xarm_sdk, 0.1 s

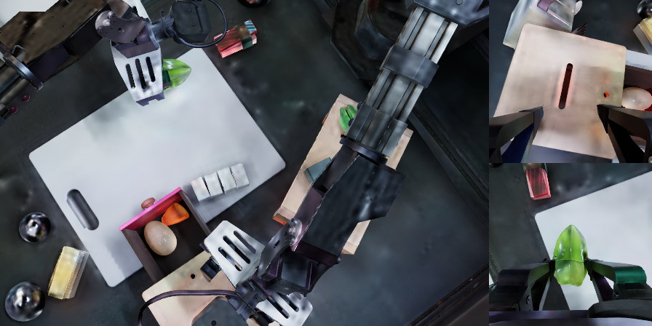R -137 81 100, 6 19 -98, 94 -33 0, 38. L 200 -18 146, 0 -52 -86, -98 -17 11, 52. Camera 164 30 794, -15 11 -98, 57 82 1
right.set_servo_cartesian([-137.2, 81.4, 99.8, -179.9, -11.4, 70.5])
right.set_gripper_position(509)
left.set_servo_cartesian([199.8, -17.7, 145.5, 172.7, -30.5, -76.2])
left.set_gripper_position(709)

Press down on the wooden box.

right.set_servo_cartesian([-137.4, 81.4, 99.6, -179.9, -11.4, 70.5])
right.set_gripper_position(473)
left.set_servo_cartesian([224.9, -11.7, 146.7, 176.3, -34.0, -86.0])
left.set_gripper_position(727)
